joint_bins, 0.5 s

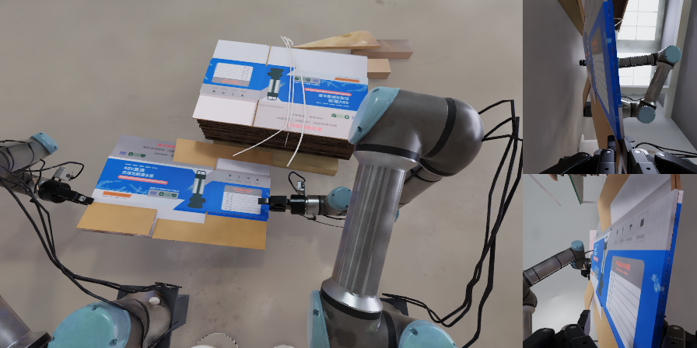R joints 78 -22 120 -103 -13 95, 371 17 94, -1 100 -2, 0 -2 -100, 66. L joints 134 -20 67 -47 -124 -90, 331 601 186, -22 -98 1, 1 1 100, 12. Camera 124 -19 999, 38 4 -93, 5 -100 -2

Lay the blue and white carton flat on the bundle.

128 128 128 128 128 128 193 129 139 121 124 129 128 0
